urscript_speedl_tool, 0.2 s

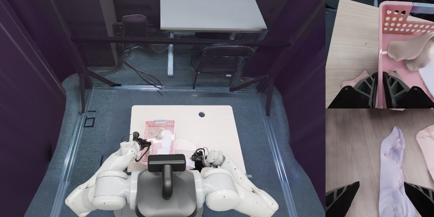R 222 1323 358, -49 87 10, 21 1 98, 72. L -89 1244 486, 29 78 55, 95 -31 -7, 6. Camera 1367, 2 86 51, 100 -3 0

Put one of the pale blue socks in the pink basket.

speedl(in_tool([0.002, 0.006, 0.030, 0.00, 0.00, 0.00]), a=5) # right
rq_move(57) # right
speedl(in_tool([0.000, 0.000, 0.000, 0.00, 0.00, 0.00]), a=5) # left
rq_move(255) # left
